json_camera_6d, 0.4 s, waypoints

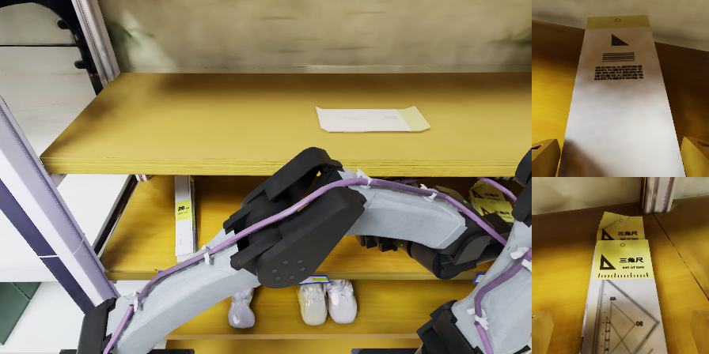R 484 101 571, 18 -27 95, 98 14 -14, 85. L 224 73 619, -20 -26 95, 97 -22 14, 73. Camera 526, -1 -76 -65
{"right": {"position": [0.484, 0.101, 0.571], "rotation": [0.089, -0.953, -0.291, 0.980, 0.136, -0.144], "gripper": 0.085}, "left": {"position": [0.224, 0.073, 0.619], "rotation": [-0.170, -0.941, -0.291, 0.966, -0.218, 0.141], "gripper": 0.073}}

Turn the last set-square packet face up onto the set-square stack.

{"right": {"position": [0.484, 0.101, 0.571], "rotation": [0.089, -0.952, -0.292, 0.980, 0.136, -0.143], "gripper": 0.085}, "left": {"position": [0.215, 0.073, 0.602], "rotation": [-0.462, -0.863, -0.204, 0.886, -0.458, -0.065], "gripper": 0.066}}
